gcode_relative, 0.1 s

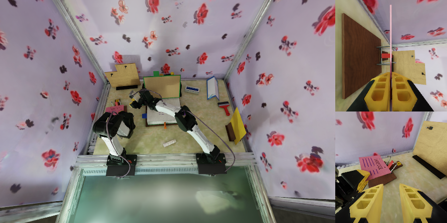R 405 261 132, 28 87 -42, 95 -31 -1, 30. L 339 351 82, 76 61 -23, 26 3 96, 1. Camera -167 -2 963, 50 -1 -86, -2 -100 0

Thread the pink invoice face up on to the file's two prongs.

T1 G91 G1 X0.0 Y0.0 Z0.0 A0.0 B0.0 C0.0 S30.5
T2 G91 G1 X-0.2 Y0.3 Z0.0 A-0.1 B-0.2 C0.1 S0.0
